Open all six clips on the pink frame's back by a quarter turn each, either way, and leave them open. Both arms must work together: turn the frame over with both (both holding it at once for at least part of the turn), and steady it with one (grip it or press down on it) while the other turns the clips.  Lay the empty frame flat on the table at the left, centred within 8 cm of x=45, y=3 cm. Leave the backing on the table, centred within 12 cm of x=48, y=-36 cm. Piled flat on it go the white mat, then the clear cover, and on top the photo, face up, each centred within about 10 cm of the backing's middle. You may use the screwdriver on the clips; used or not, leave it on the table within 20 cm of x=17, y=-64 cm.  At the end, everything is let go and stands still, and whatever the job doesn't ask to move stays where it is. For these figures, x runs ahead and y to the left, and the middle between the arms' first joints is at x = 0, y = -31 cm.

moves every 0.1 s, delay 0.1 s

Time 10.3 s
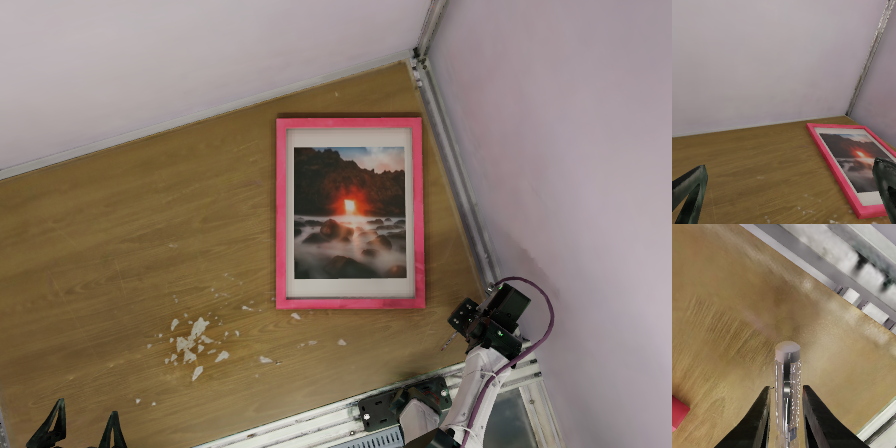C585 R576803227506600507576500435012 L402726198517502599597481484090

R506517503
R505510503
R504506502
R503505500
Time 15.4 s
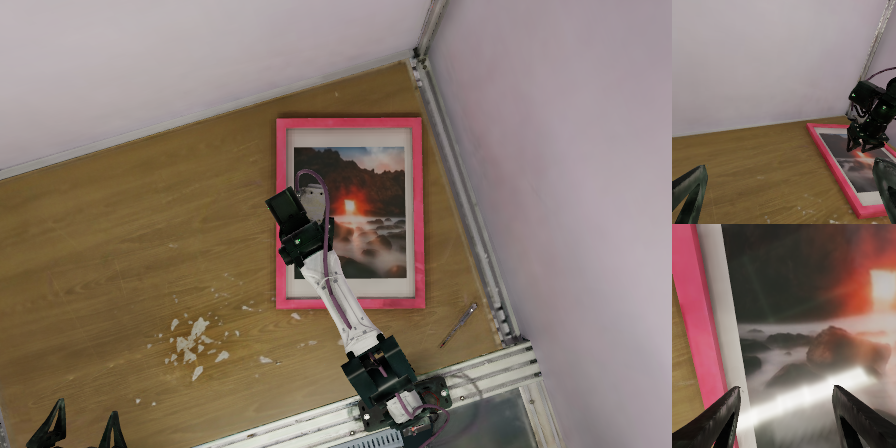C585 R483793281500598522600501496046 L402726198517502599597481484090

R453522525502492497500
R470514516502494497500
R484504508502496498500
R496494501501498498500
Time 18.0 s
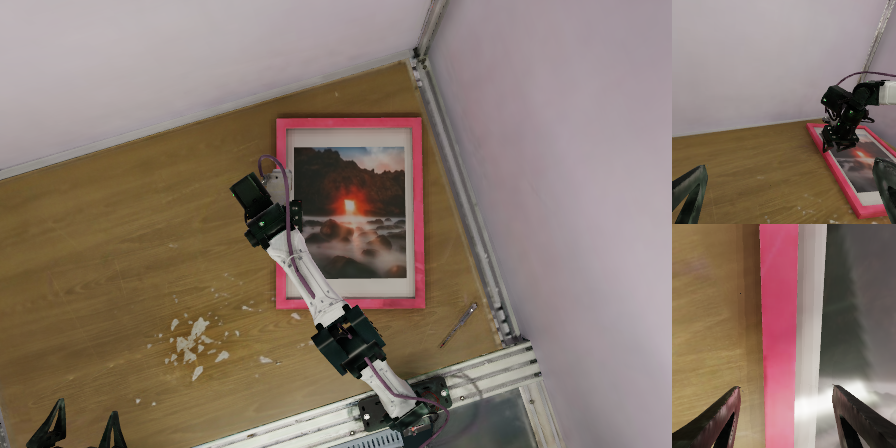C585 R474799286501597523600499501046 L402726198517502599597481484090

R498498500
R497501500
R497502501
R496504501501501500500
R496507501
R496508501
R496511500
R497514500
R497516499
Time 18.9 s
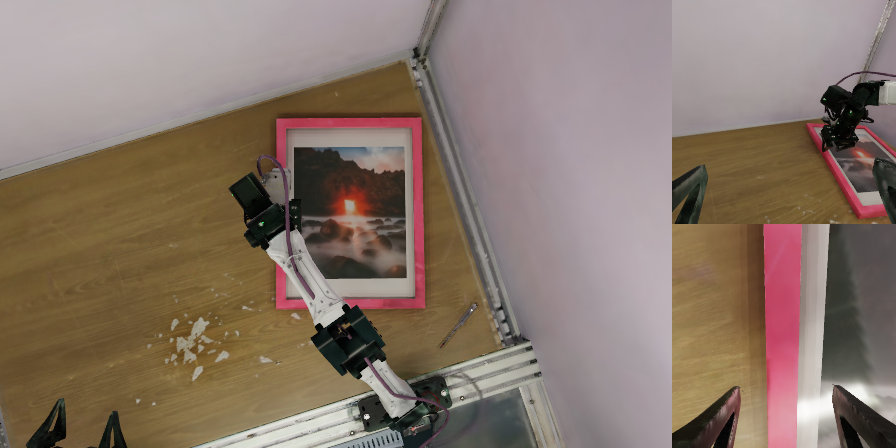C585 R473798287501597525600499501046 L402726198517502599597481484090

R498519498
R499522496
R500523495497501499500
R501526494497501498500
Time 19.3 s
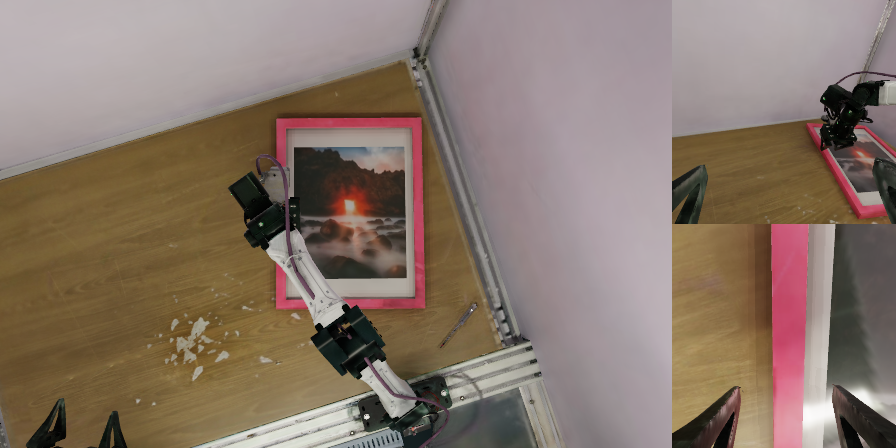C585 R472799288499597526600500501046 L402726198517502599597481484090

R501527494497501498500
R501526494497501498500
R501526494497501498500
R501526494497501499500
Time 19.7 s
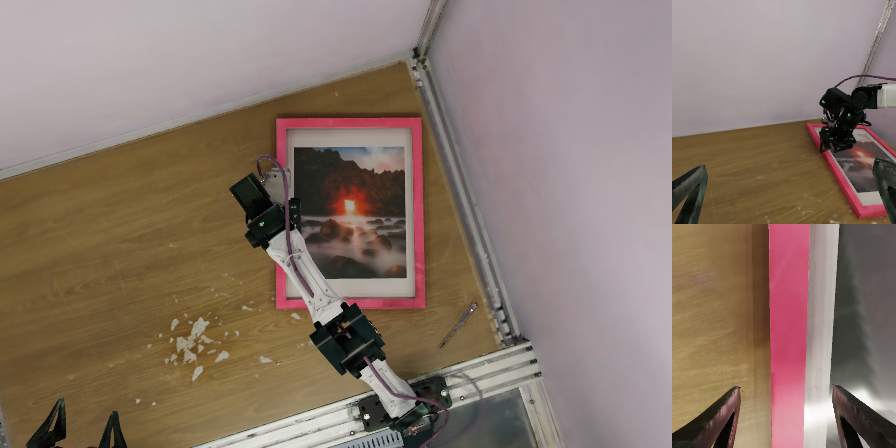C585 R472801288500597526600500501046 L402726198517502599597481484090

R501525494497501499500
R501523494497501499500
R500519494497501499500
R500518494497501499500
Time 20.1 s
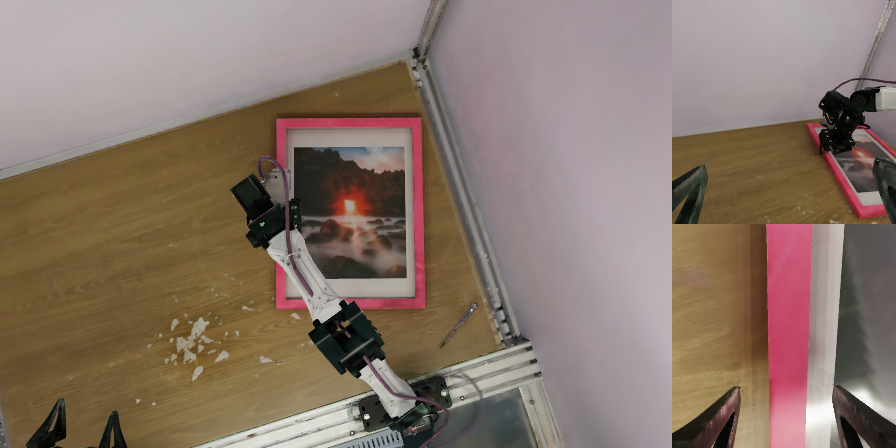C585 R472803288500597526600500501046 L402726198517502599597481484090

R501518494497501498500
R501518493497501498500
R501518493497501498500
R501517493497501498500
R501517493497501498500
R501517493497501498500
R502517494497501498500
R502517494496501499500
R502516494497501499500
R502513495497501499500
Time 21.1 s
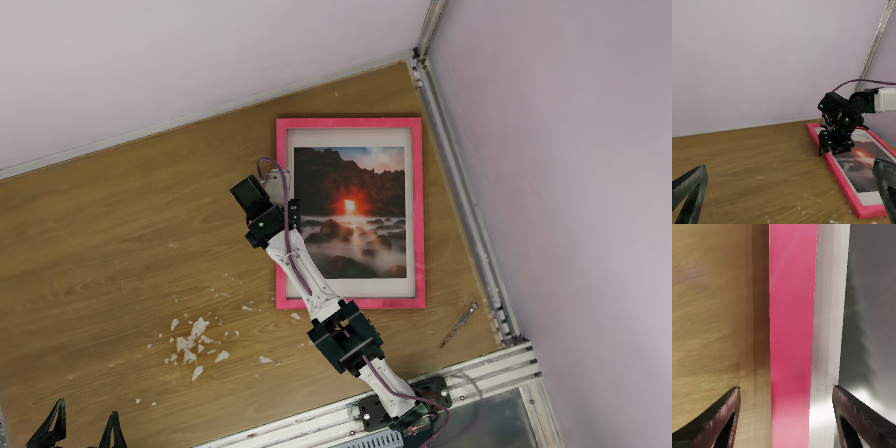C585 R472804288500597526600499502046 L402726198517502599597481484090

R501513495497502499500
R500500500500500500500
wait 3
R500501500500500500460 L509518506491502507480
R500501500500500500460 L517535512482504515480
R500500500500500500468 L527548514476507522487
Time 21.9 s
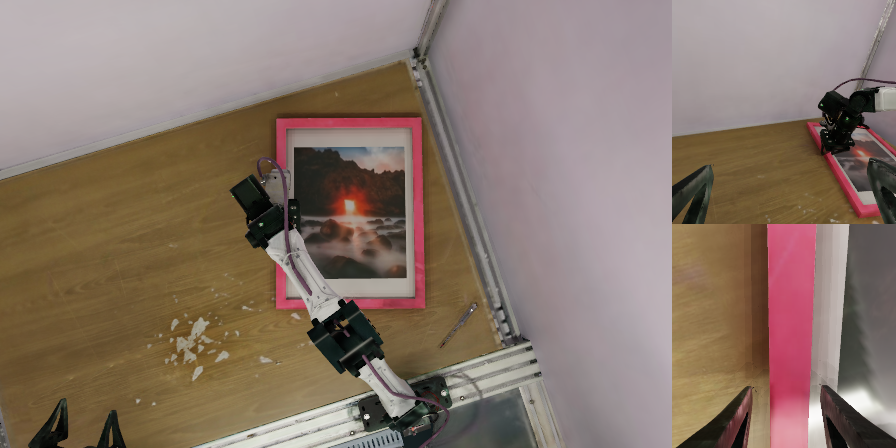C585 R472804288501597526600499501021 L405730200520508598597483482071

R499501499500500501481 L530551513474508527500
R495488492500498507481 L528544506478509531500
R490475485501497514481 L527537500481511533500
R486461478501495519490 L527534495484513535500
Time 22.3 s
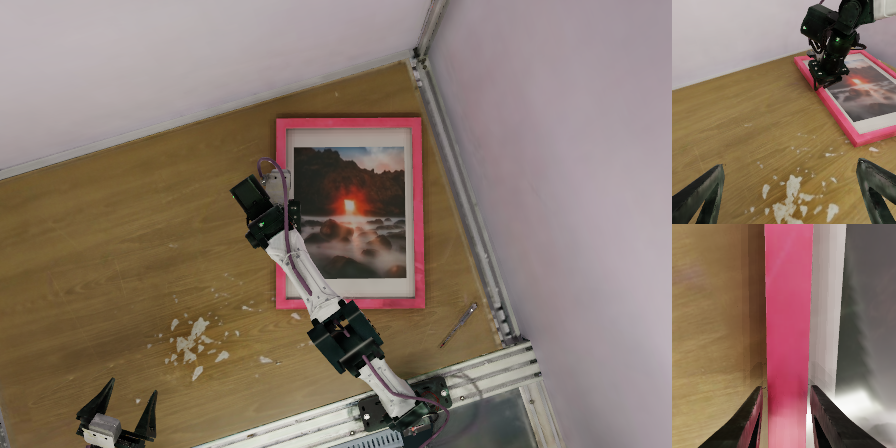C585 R473804286499596527600500502021 L419749203528544585594503467070

R483446474501495522490 L527533491486515537500
R475432473501495527490 L525531487489517538500
R470425472502494530490 L523528485491518539500
R468423468502494531490 L519522483494519539500
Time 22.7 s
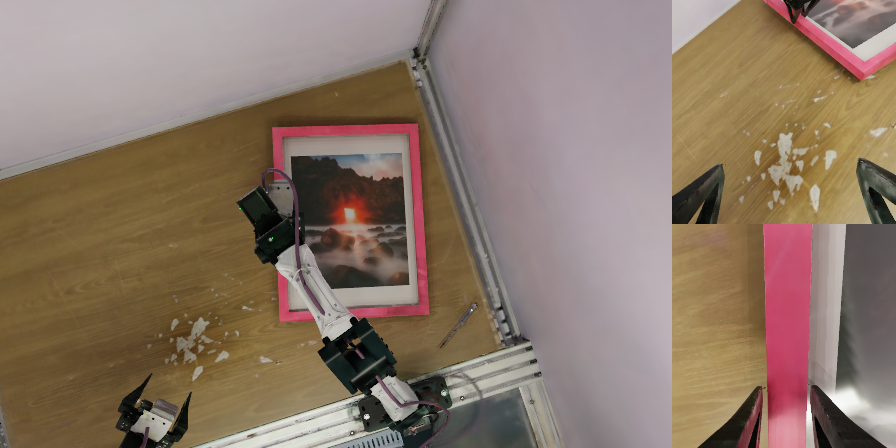C585 R472794279486596525599512506021 L429761199526565572582525448070

R466422465501494531490 L518519482496520539500
R464421462501494532490 L515516481499521539500
R463420460501494533490 L513512481501521539500
R463418456500493535490 L511509481503522539500
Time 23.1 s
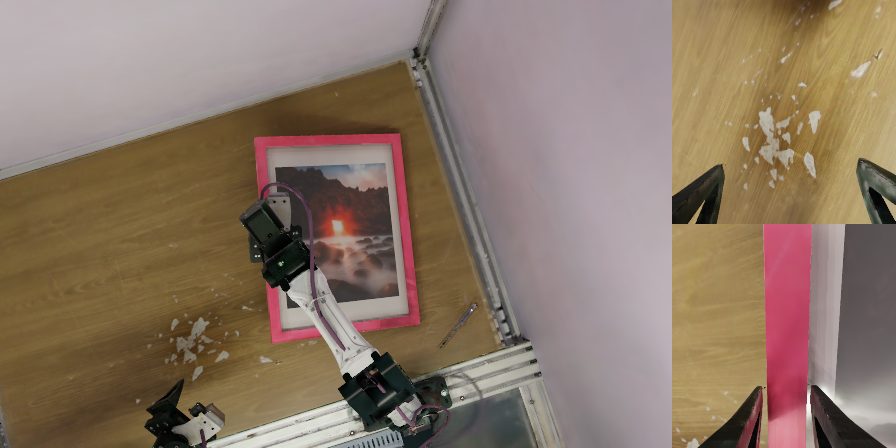C585 R466779269466591523594532510021 L438770192516577561553546428070

R462415455500493536490 L510507481504523538500
R460414454499492538490 L508504481506524538500
R458413452499492539490 L507502481507524538500
R455413451499491539490 L508499482509525538500
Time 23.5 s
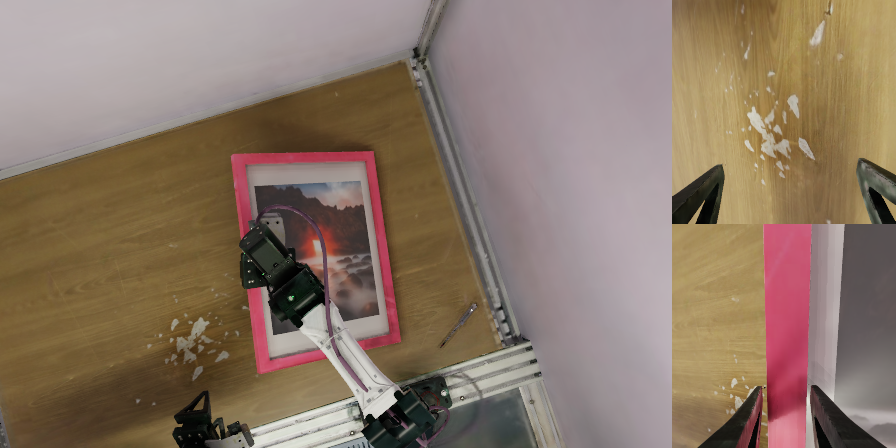C585 R459760255443580518582555513021 L445776184504580559508559420070

R453413450499491540490 L508497483510525537500
R449417450498490540490 L507494483512526537500
R448421449498490539490 L507491483513527536500
R446430451497490537490 L508489482515527536500
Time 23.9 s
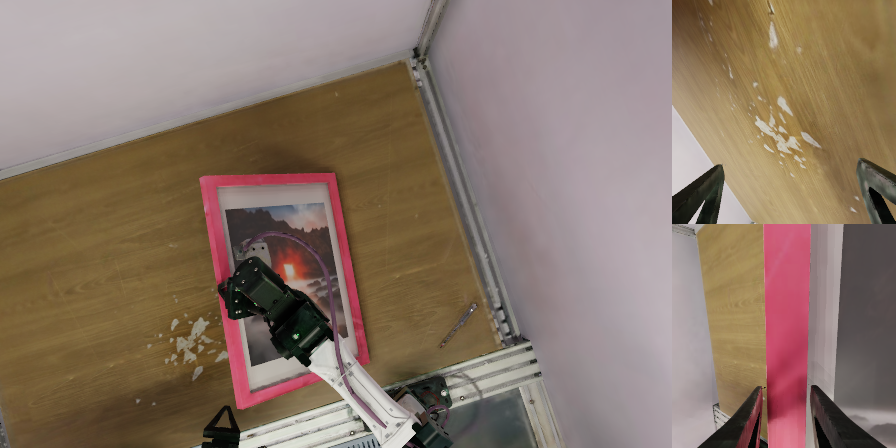C585 R450749243428568514569571514021 L450778177496577564471560426070

R445437452495491534490 L509487482516527535500
R445445455495491531490 L511485481517528535500
R445450458494492528490 L511484481518529535500
R447457462495492524490 L513484480519529532500
